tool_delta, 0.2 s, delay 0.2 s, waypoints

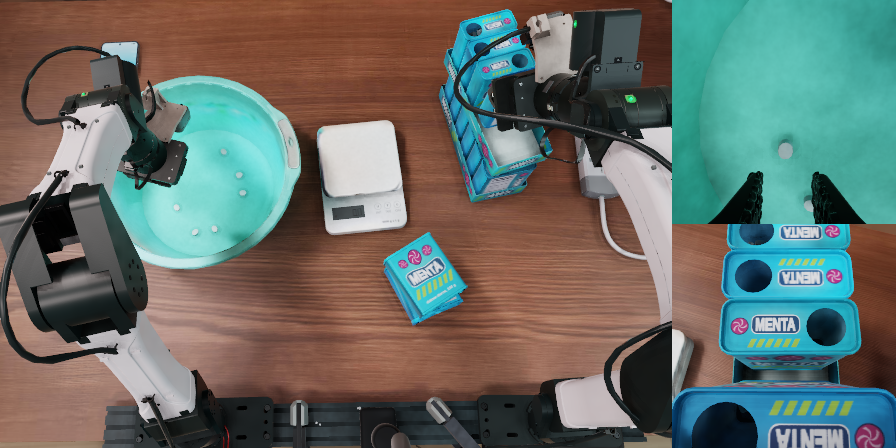R 242 685 411, -17 78 61, 96 -1 28, 80. L -288 853 359, 2 99 10, 97 0 -25, 22. Camera 903, -2 95 30, 100 2 0

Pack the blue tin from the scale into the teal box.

R494502526501496501458 L500501500500500500499
